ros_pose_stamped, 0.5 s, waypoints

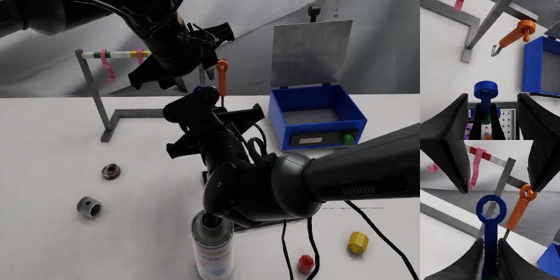R 424 9 171, 97 14 -21, 21 -92 32, 12. L 435 30 237, 52 -21 -83, 19 -92 35, 45. Camera 16 -12 480, 73 4 -68, 1 -100 -5
right_pose: {position: {x: 0.4240, y: 0.0092, z: 0.1707}, orientation: {x: 0.756, y: 0.185, z: 0.625, w: 0.057}}
right_gripper: {position: 0.0117}
left_pose: {position: {x: 0.4352, y: 0.0298, z: 0.2367}, orientation: {x: 0.946, y: 0.142, z: 0.252, w: 0.149}}
left_gripper: {position: 0.0445}

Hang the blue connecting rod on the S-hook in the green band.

right_pose: {position: {x: 0.4239, y: 0.0091, z: 0.1715}, orientation: {x: 0.756, y: 0.185, z: 0.625, w: 0.057}}
right_gripper: {position: 0.0004}
left_pose: {position: {x: 0.4318, y: 0.0325, z: 0.2328}, orientation: {x: 0.949, y: 0.145, z: 0.244, w: 0.136}}
left_gripper: {position: 0.0457}
